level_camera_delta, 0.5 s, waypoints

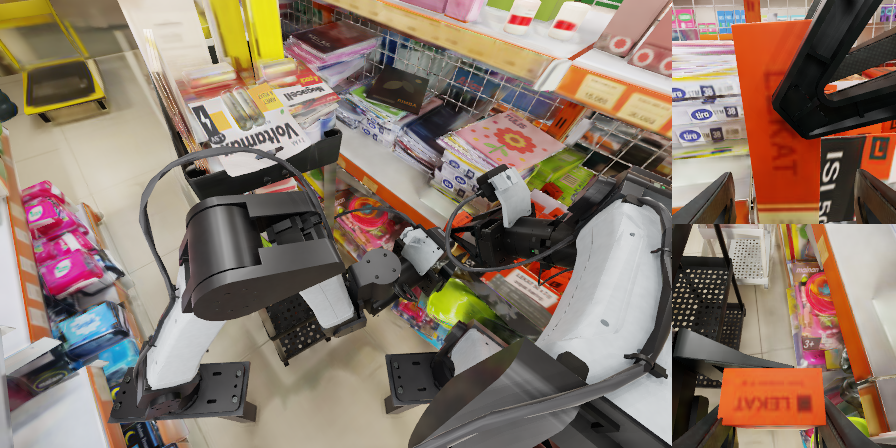R 227 360 283, -42 64 64, 84 0 55, 39. L 222 418 290, 83 -9 55, 55 0 -83, 61. Camera 546, 3 78 62, 100 -3 0

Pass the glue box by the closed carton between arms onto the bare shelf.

R499501499499500501495 L497500502500501501478
